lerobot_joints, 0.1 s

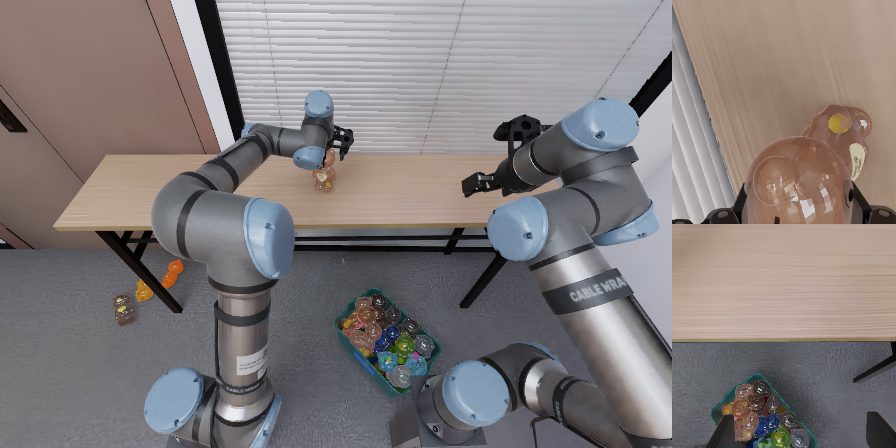R joints -72 -53 -111 -78 82 15, 371 -371 1072, 48 1 -88, 1 -100 0, 88. L joints -104 -119 -76 -49 95 93, 742 9 889, 45 -3 -89, -86 27 -44, 64. Camera -127 -4 1559, 64 -3 -77, -2 -100 2
{"right_j1.pos": -72.4, "right_j2.pos": -53.1, "right_j3.pos": -110.8, "right_j4.pos": -78.4, "right_j5.pos": 82.2, "right_j6.pos": 14.7, "right_grip.pos": 100, "left_j1.pos": -104.3, "left_j2.pos": -119.2, "left_j3.pos": -75.7, "left_j4.pos": -48.9, "left_j5.pos": 94.7, "left_j6.pos": 93.0, "left_grip.pos": 73}

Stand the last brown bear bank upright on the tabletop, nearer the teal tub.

{"right_j1.pos": -72.4, "right_j2.pos": -53.1, "right_j3.pos": -110.8, "right_j4.pos": -78.4, "right_j5.pos": 82.2, "right_j6.pos": 14.7, "right_grip.pos": 100, "left_j1.pos": -104.3, "left_j2.pos": -119.4, "left_j3.pos": -76.3, "left_j4.pos": -48.1, "left_j5.pos": 94.7, "left_j6.pos": 93.0, "left_grip.pos": 100}
